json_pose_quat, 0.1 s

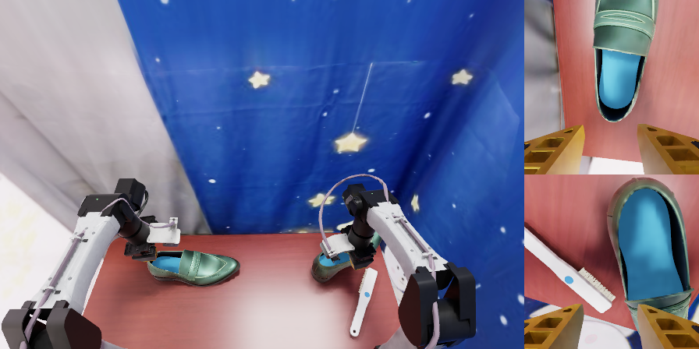R 277 -270 135, -13 4 -99, 96 26 -12, 40. L 297 296 189, 10 -9 -99, -99 -8 -9, 40. Camera -42 -27 900, 64 1 -77, -1 -100 -3
{"right": {"position": [0.277, -0.270, 0.135], "rotation": [0.064, -0.608, -0.791, 0.024], "gripper": 0.040}, "left": {"position": [0.297, 0.296, 0.189], "rotation": [0.001, -0.733, 0.677, -0.064], "gripper": 0.040}}

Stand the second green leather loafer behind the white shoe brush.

{"right": {"position": [0.286, -0.258, 0.141], "rotation": [0.061, -0.569, -0.820, 0.021]}}
